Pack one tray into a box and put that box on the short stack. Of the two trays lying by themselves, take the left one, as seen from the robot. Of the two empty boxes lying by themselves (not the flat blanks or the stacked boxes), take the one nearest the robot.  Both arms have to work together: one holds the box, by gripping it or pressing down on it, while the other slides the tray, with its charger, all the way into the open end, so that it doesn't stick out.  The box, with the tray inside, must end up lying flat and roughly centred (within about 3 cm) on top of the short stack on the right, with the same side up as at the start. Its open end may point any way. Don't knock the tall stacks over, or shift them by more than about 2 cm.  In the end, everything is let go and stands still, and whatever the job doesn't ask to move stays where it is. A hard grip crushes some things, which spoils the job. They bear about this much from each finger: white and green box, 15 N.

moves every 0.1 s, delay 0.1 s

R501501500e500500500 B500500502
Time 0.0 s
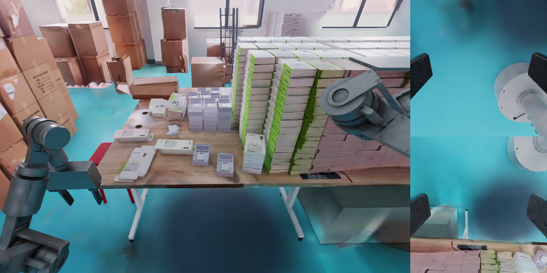C534 R625574299504600498400504498094e576547330 L393648360501600505600499501094e381629311 E500536

R503501501e499499499
R506504503e498499499
R508508505500500501500e497498499
R510511506e496498498
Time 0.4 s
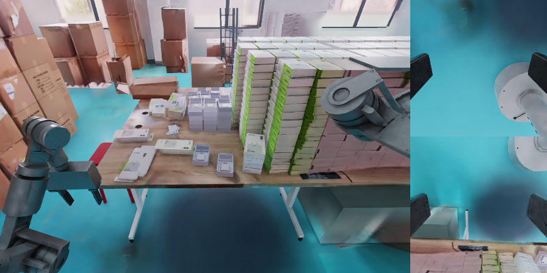C534 R627576300503600498400503498094e576547330 L393648360501600505600499501094e381628311 E500536

R512514508501500501500e495498498
R513518511e495497498
R513522515502500502500e494497497
R512526518503500503500e493496497
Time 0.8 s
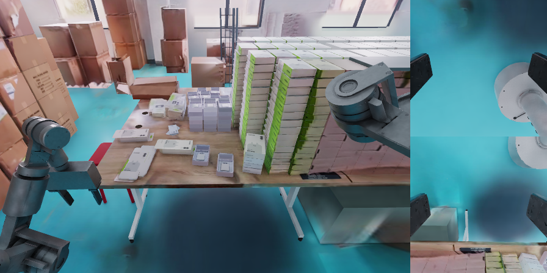C534 R632584303500600498400500499094e574547329 L393648360501600505600499501094e381628311 E500536

R510530522504501503500e492496496
R506534527505502503500e491497496
R501537532506502504500e490496495
R496540536507503506500e490494495
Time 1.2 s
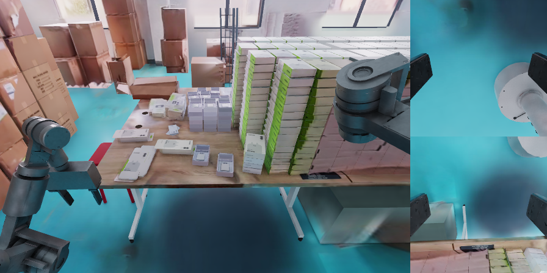C534 R635598313495600505400495502094e571545328 L393648360501600505600499501094e381628311 E500536

R490542540509505507500e490494495
R482544544510507508500e488493494
R474544547510509509500e487492493
R465542550510510511500e487492493
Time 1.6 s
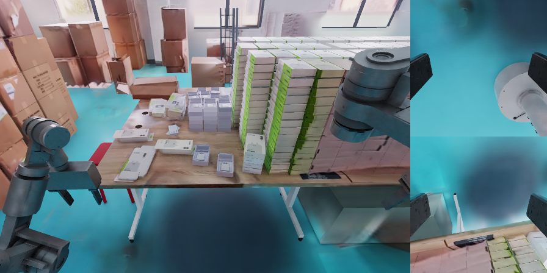C534 R630618330485597518402483511094e567543326 L393648360501600505600499501094e381628311 E500536

R457540551511512513500e488491493
R450536551510514515500e488490493
R443531550509517517500e488489492
R437526549508519519500e487488491
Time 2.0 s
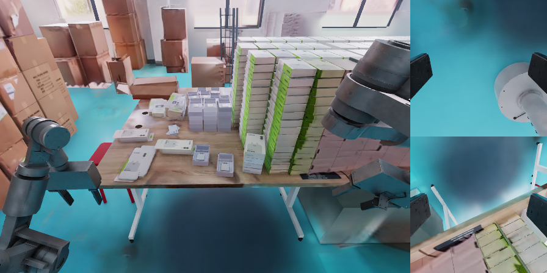C534 R611635352472589537412461526094e561539323 L393648360501600505600499501094e381628311 E500536

R433520546507520520500e488488491
R430515542505521522500e488487491
R428510537503522524500e489487491
R429505532501523525500e489486491
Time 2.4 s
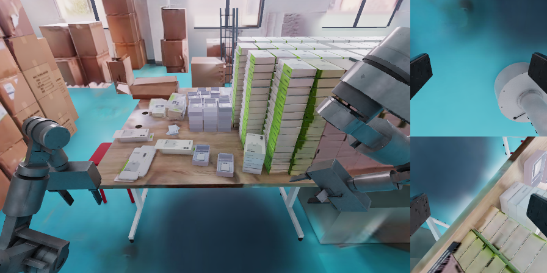C534 R583644370461574555441434546094e556534319 L393648360501600505600499501094e381628311 E500536

R429501527498524525500e489485490
R431499522495524526500e490485489
R432496516494523526500e491486490
R435495509492523526500e492486491
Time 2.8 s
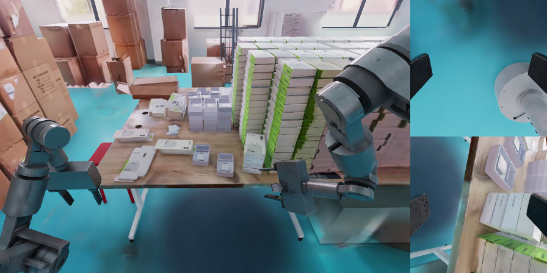C534 R553645381457560567490423563094e552528316 L393648360501600505600499501094e381628311 E500536

R438494504490522526500e493486491
R441494499488520525500e494487491
R443493495487519523500e494487491
R447493491487518522500e495488492
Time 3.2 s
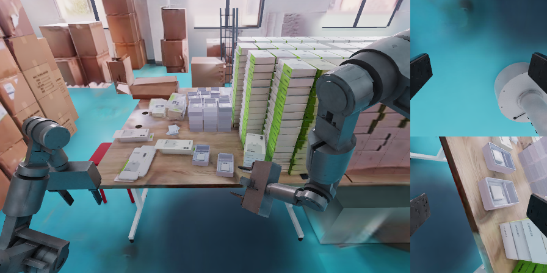C534 R527644382458555572539439569094e550523313 L393648360501600505600499501094e381628311 E500536

R449492488487517521500e496489493
R453493485487515519500e497490493
R457493484487513517500e497490493
R462493483487511515500e498491494
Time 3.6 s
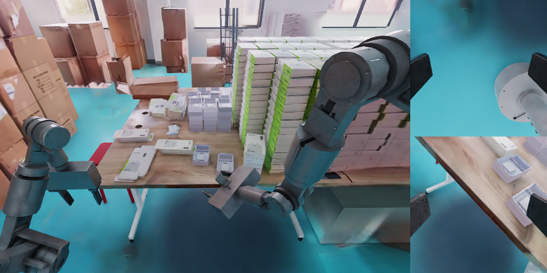C534 R506641376459557571570470565094e548518310 L393648360501600505600499501094e381628311 E500536

R466493484489510514500e498492495
R472494487491508511500e498495496
R478495489492506508500e499495496
R485496492494504506500e499496497
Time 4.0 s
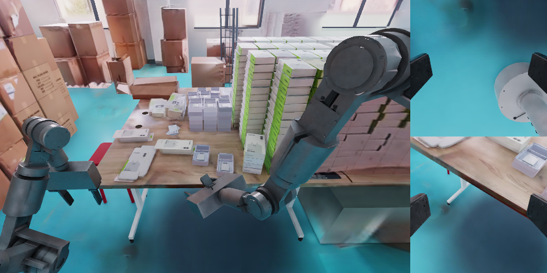C534 R492639369457560567582495557094e548516308 L393648360501600505600499501094e381628311 E500536

R492497496497502503500e499498498
R498498500e499499499
R500499502
R500500502
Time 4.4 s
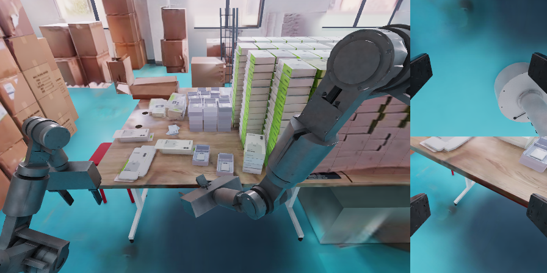C534 R489638367456561566583501555094e548515308 L393648360501600505600499501094e381628311 E500536

R501499502
R501499502
R501499502
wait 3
B502504495
B505508491
B507512487
B509515486
B510516484
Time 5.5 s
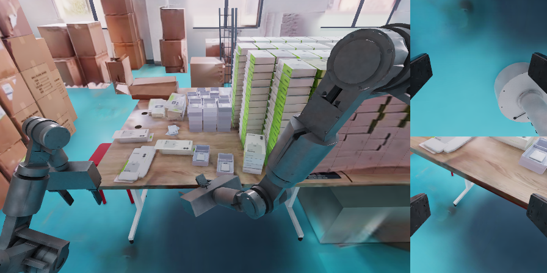C534 R489638368456561566584501555094e547514308 L393648361501600505600499500094e380628312 E500536

B510517484
B510517484
B510517484
B510516484
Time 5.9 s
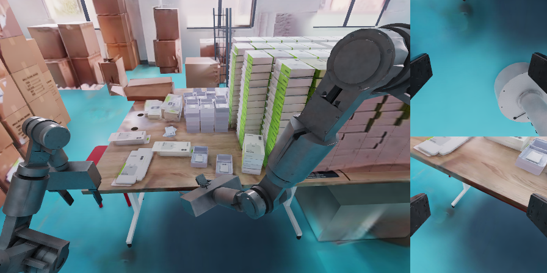C535 R488638370455561565583501556094e548514311 L393648362501600505600499502094e382629312 E500536

B510516483
B510516483
B510516483
B510517483
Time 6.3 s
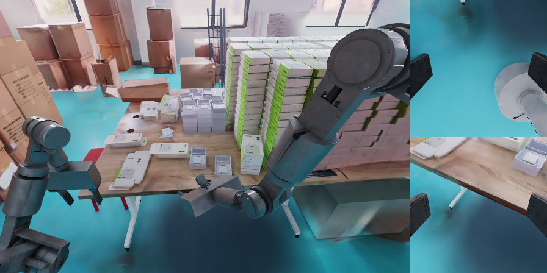C535 R487638371456561566583501555094e546514311 L391648364501600505600499501094e379629314 E500536

B510517483
B510517484
B511516484
B511516484
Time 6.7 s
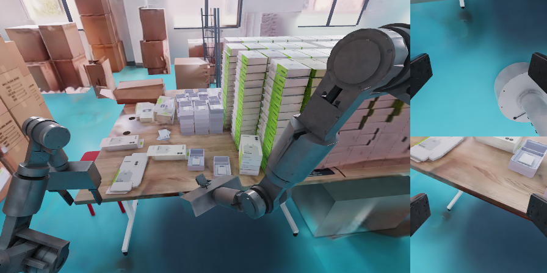C535 R488637368455561565582501557094e549514309 L393647359501600505600499503094e382628309 E500536

B510516484
B510516483
B510517483
B510517483
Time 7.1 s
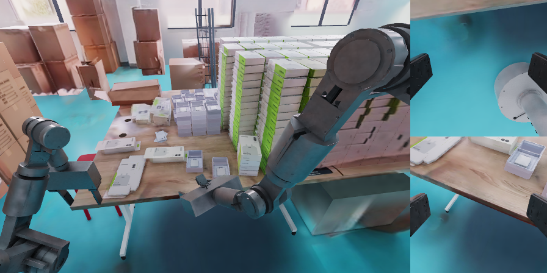C534 R490639372455561565583501556094e550516312 L394649363501600505600499502094e383630313 E500536

B510517483
B510517484
B510516484
B510516484
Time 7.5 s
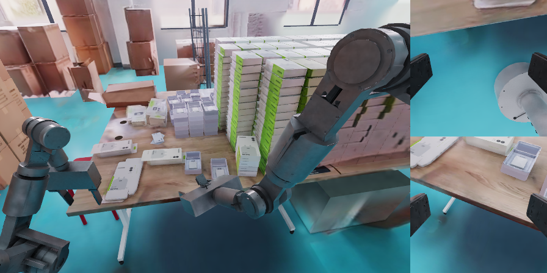C534 R486641372456561566584501555094e545518312 L391651366501600505600499500094e378632317 E500536

B510516483
B510516483
B510517483
B510517484
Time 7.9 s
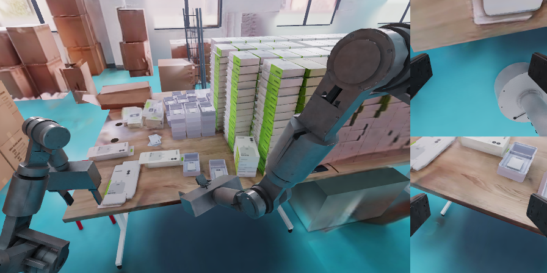C534 R493633370456561566583501555094e552510310 L397643362501600505600499501094e385624313 E500536

B510517484
B510517484
B510516483
B510516483
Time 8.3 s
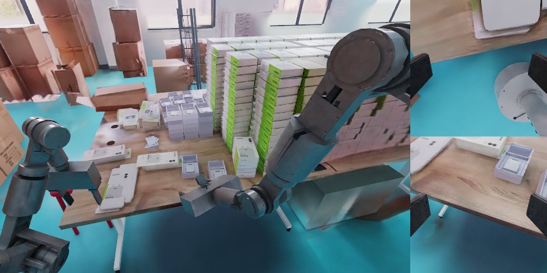C535 R491638366455561565583501556094e550515306 L395648357501600505600499502094e383629308 E500536

B510516483
B510516484
B510517484
B510517484
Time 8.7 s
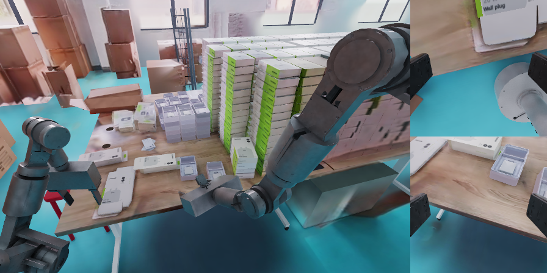C535 R485637370456561566583501555094e544513310 L390647363501600505600499501094e378628313 E500536

B510517484
B510517483
B510516483
B510516483
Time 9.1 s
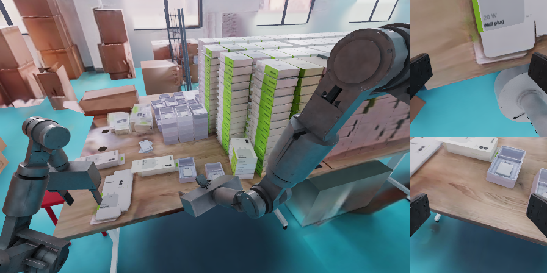C534 R489638368456561566583501556094e548514308 L393648360501600505600499501094e381629311 E500536

B510516483
B509517484
B509517484
B509517484
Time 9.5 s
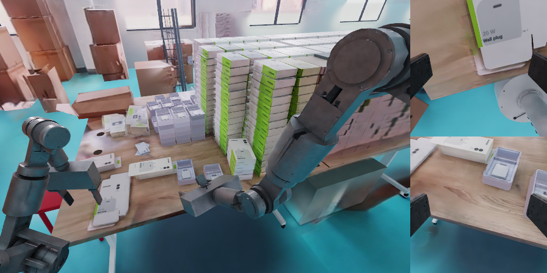C534 R489638368455561565583501556094e548514309 L393648360501600505600499502094e381628311 E500536

B510517484
B510516483
B510516483
B510516483
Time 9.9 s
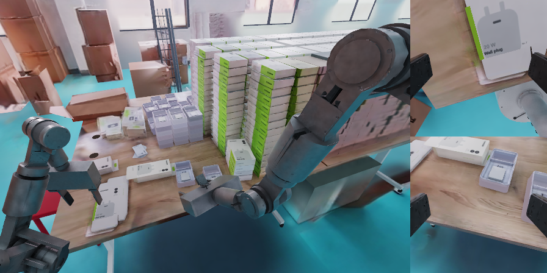C534 R492636370456561566583501556094e551512310 L397646362501600505600499501094e384627313 E500536

B510517483
B510517484
B510517484
B510517484
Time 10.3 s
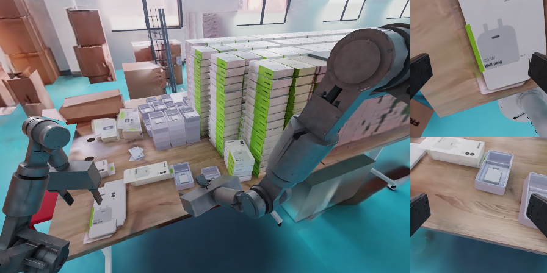C534 R488635370455561566583501556094e547511310 L393644362501600505600499501094e380625313 E500536

B510517483
B510516483
B510516483
B509516483
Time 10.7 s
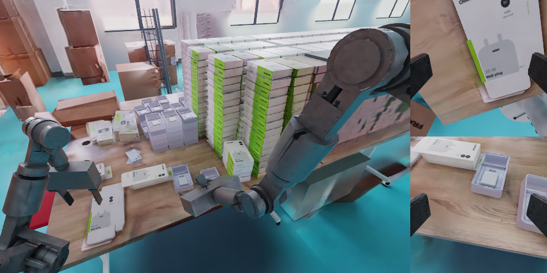C535 R491639367455561565583501556094e550515307 L395649359501600505600499502094e383629310 E500536

B509517484
B509517484
B510517484
B507513488
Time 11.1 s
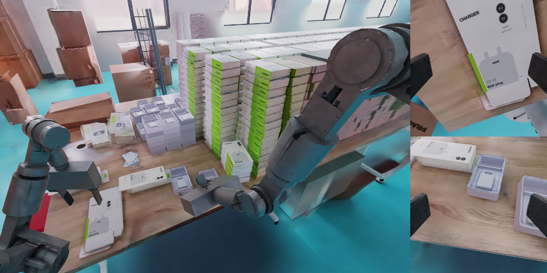C535 R494636370456561566583501555094e553513310 L398646363501600505600499501094e386627313 E500536

B505508492
hold
hold
hold
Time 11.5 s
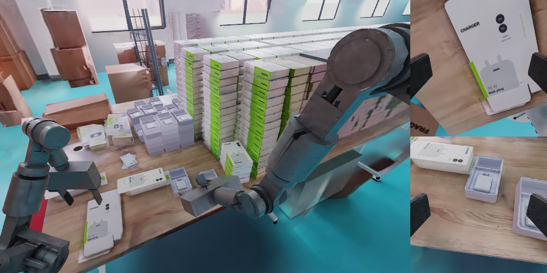C534 R489640372455561565583501556094e549517313 L394650363501600505600499502094e382631314 E500536

hold
hold
R501503504504497503493 L507501508500506501500
R503506507507493505494 L515501515499512501500
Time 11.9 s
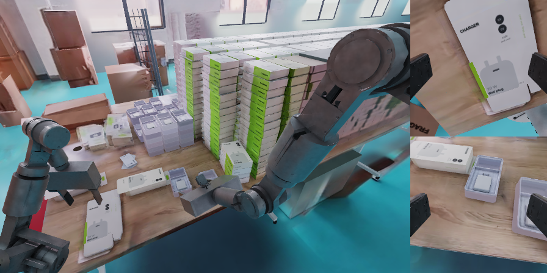C534 R488640372454560566582501557092e550518314 L394650364501600505600499501094e382630315 E500536

R505510511508492506500e536537540 L524501525499518501500
R503511513509492508500e543546544 L530501531499523500500
R502513514508497509500 L533501535498527500500e498471522
R499513514508500507500 L534501537499529501500e501467524
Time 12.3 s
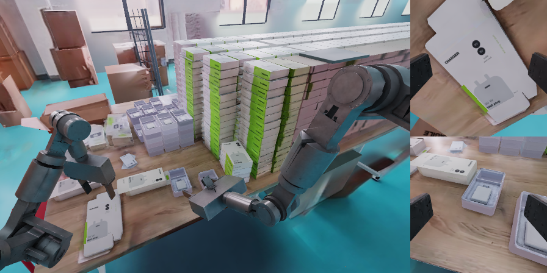C534 R490644378442546567576500565089e561533327 L405651375501600503596500471094e383623321 E500536

R492513512505505504500e507540514 L534501537500529501500
R488513511503509503500e503538511 L533502536499529501500
R486513510501515502500 L533503536499529500500
R483514510500518500500 L532504536500530500500
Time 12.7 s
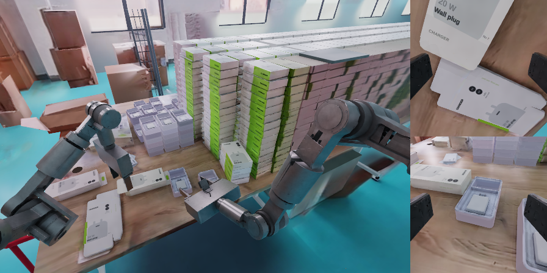C534 R487648383447537576582500557089e562549332 L419653390500600500573500432094e387609330 E500536

R479515508499516500500e480536495 L532507534500527500500
R481518510499515500500e489542498 L531510532500523501500
R488520512498511501500 L525512522500515501500
R490520509499505501500 L519513514500508500500
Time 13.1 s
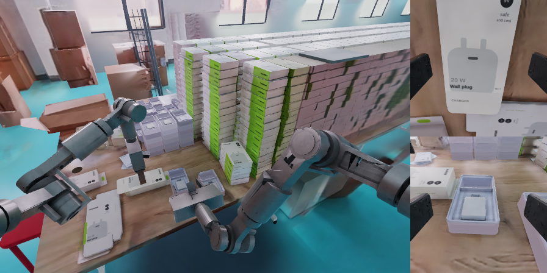C534 R480655388465537586593500538089e554562330 L432657404500600500543500410094e397597337 E500536

R496511505e504521502 L510508506500504500500
R499504500e507511504 L502501502
L500500500
hold
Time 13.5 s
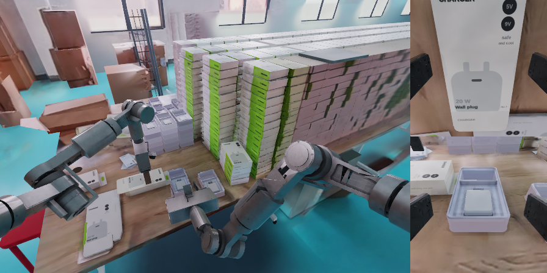C534 R477659390467538587594500535089e553569329 L436660406500600500538500408094e402594338 E500536

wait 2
R498503506 L498505500
R495505512499500499500 L497509499500498500500
R495509511e510519504 L498512499
R496512509e513527505 L498514499
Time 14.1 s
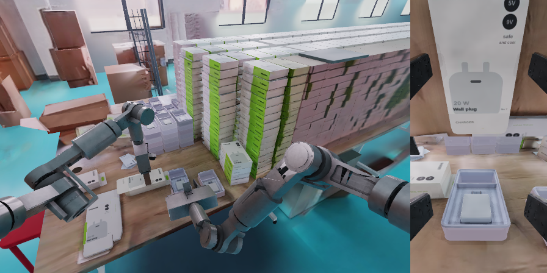C534 R476660393468538587594500535089e553571329 L435662406500600500540500408094e402595338 E500536

R499518507 L499517499
R498519506 L500519500
R498516504 L500515500
R499512503e510523501 L500511500
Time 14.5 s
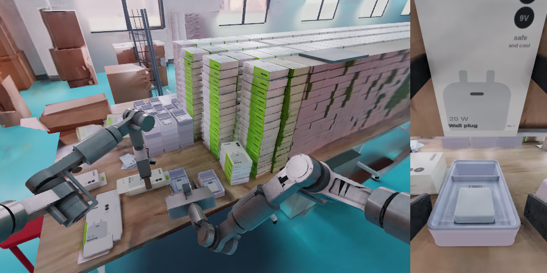C534 R476666397468538587594500534089e556580330 L435668406500600500540500408094e402598337 E500536

R499506501500500500494e510518502 L500506500500500500494
R501504500499501501494 L500502499500500500494
R500500500500500500489
R500500500500500500489
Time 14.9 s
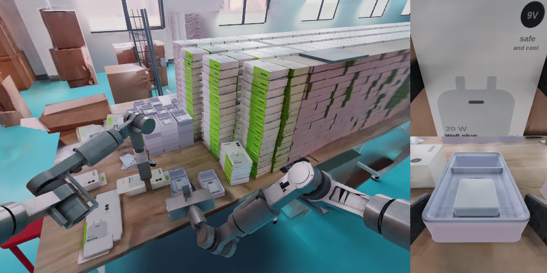C534 R475669397468538587594500535082e558586330 L435671406500600500540500408090e402599336 E500536

R500500500500500500490
R500500500500500500492
R500500500500500500494
R500500500500500500494
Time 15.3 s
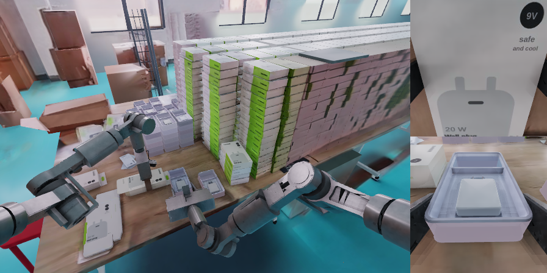C534 R475669397468538587594500535076e558586330 L435671406500600500540500408090e402599336 E500536

R500500500500500500504
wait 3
L500500500500500500495
L500500500500500500495
hold
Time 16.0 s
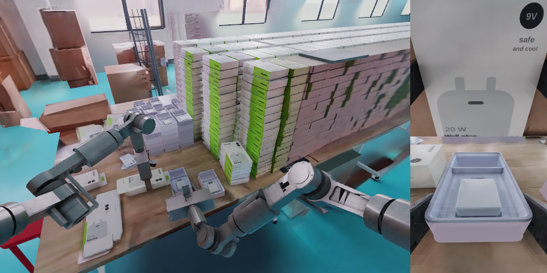C534 R475669397468538587594500535076e558586330 L435671406500600500540500408087e402599336 E500536

hold
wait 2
L500501500500500500495
hold
hold
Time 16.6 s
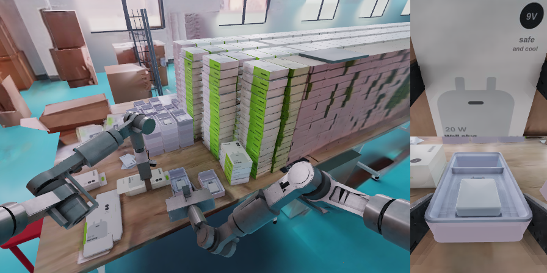C534 R475669397468538587594500535076e558586330 L435671406500600500540500408086e402599336 E500536

L500500500500500500508
hold
hold
hold
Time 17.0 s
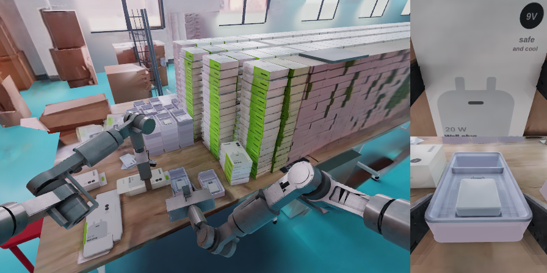C534 R475669397468538587594500535076e559585330 L435671406500600500540500408086e402599336 E500536

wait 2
R502490499 L500495500500499500500
R503479497499499500500 L500490500500498500500
R513473489498496499500 L502487500500490500500
R523473480497494498500e538471519 L502485500500482500500
R533481473495492498500e549474519 L503488500500476500500
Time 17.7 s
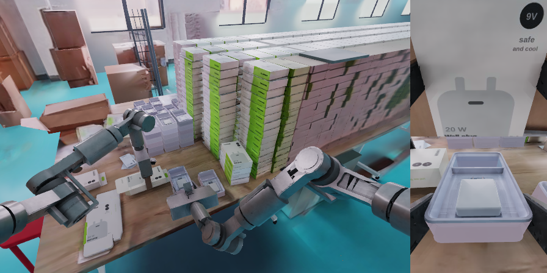C534 R478660392465541584592500539076e564576334 L435667405499600499550500413086e402598337 E500536

R538491467494490498500 L504493500500471501500
R536495466495490497500 L504497500499469501500
R529497466495490497500 L505499500499469500500
R523497464495490497500 L507499499500469500500
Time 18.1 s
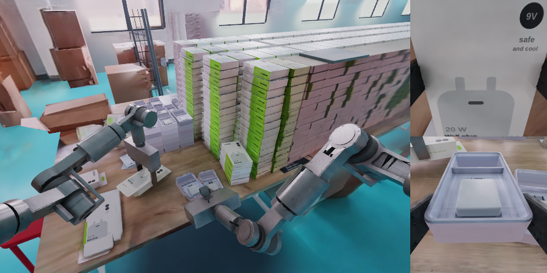C534 R492656378455549574586501552076e582566340 L437664406499600499583500444086e406597337 E500536

R521496463496490496500 L507499498500469500500
R517496462496491496500 L508500497500469500500
R513497462496491497500 L509500497500469500500
R509498468497492497500 L512500496500468500500
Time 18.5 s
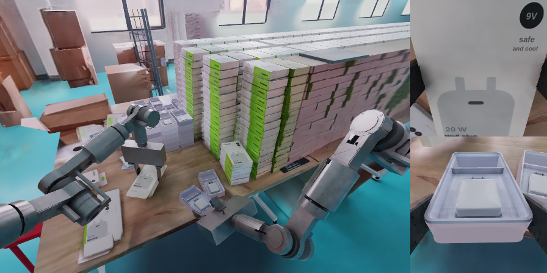C534 R499654361447556564577501563076e591558340 L439664405499600498599500489086e410598336 E500536

R507500475497494497500e501485498 L513500496500468500500
R503502484498495498500e497488498 L514501495500469500500
R500502491499496499500 L515502495501469500500e506507497
R495505500 L514505495501472500500e504508497
